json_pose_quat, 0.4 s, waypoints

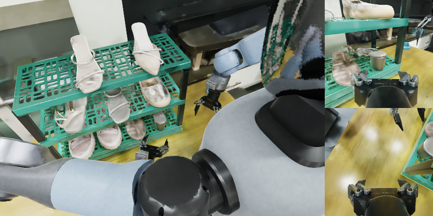R 342 -156 160, -12 25 -96, 91 41 -1, 91. L 370 72 132, 70 -61 -38, -65 -76 1, 86. Camera -70 266 887, 59 -29 -75, -44 -90 0
{"right": {"position": [0.342, -0.156, 0.160], "rotation": [0.118, -0.537, -0.832, -0.072], "gripper": 0.091}, "left": {"position": [0.370, 0.072, 0.132], "rotation": [0.197, 0.778, -0.287, 0.522], "gripper": 0.086}}

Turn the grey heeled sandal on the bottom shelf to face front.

{"right": {"position": [0.342, -0.157, 0.160], "gripper": 0.092}, "left": {"position": [0.452, 0.027, 0.126], "rotation": [0.090, 0.834, -0.155, 0.521]}}
